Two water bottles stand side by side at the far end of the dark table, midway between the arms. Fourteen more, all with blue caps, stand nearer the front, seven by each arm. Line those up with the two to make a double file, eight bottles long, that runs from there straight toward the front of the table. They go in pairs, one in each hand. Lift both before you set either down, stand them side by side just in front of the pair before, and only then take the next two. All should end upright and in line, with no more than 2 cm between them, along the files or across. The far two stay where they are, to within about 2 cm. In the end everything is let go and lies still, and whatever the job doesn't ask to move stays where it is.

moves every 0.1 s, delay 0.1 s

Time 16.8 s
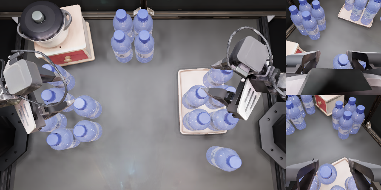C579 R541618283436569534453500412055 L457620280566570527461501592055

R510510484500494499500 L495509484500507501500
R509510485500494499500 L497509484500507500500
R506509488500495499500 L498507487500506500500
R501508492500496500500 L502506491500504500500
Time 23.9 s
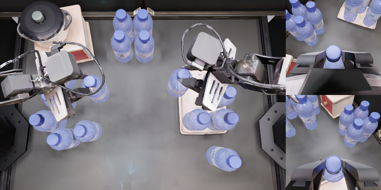C579 R523622290436572528460501408028 L471626289563573527462500592028

R467486521501503504490 L526486525501495496490
R462487525501503504490 L529486530501494496490
R473487519501503504490 L522485522502496496490
R473488519502503504490 L521488522502496496490
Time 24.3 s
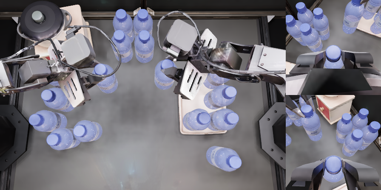C579 R513623296437572530457500410028 L477626297561573530456500590028

R467489521502503504490 L525490524502496496490
R473488518502502504490 L521488521502496496490
R479498515502502504490 L516498517502498496490
R483506512501501504490 L514504513502499496490
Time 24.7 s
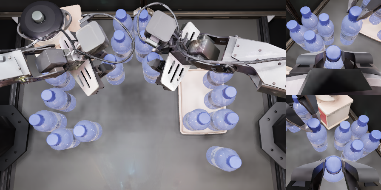C579 R506626301438572532455501411028 L482629303560573532453499588028

R485504509501501504490 L512504509501500496490
R490502507501500504490 L508504506501501496490
R492501505502498504490 L505504504501501497490
R495502504502498504490 L504505502501501497490
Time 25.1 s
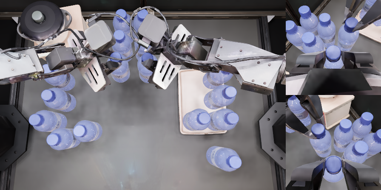C579 R502631303437571531456500410028 L485633305561572532453500588028

R498504503501499503490 L503503501
R498500502501500503490 L503500501501502498490
R498498502501499503490 L502500500
R499502501 L501502500
